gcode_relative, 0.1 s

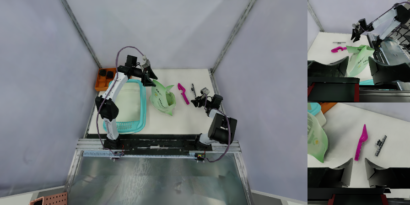R 350 -310 102, 78 54 -32, 55 -83 -6, 41. L 365 10 326, -17 -97 -15, -97 14 18, 71. Camera -162 -7 970, 49 3 -87, 2 -100 -3

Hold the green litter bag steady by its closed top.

T1 G91 G1 X4.2 Y2.5 Z-5.6 A1.1 B-1.1 C1.2 S39.9
T2 G91 G1 X0.1 Y-1.0 Z-9.2 A-0.1 B0.1 C-0.5 S70.0
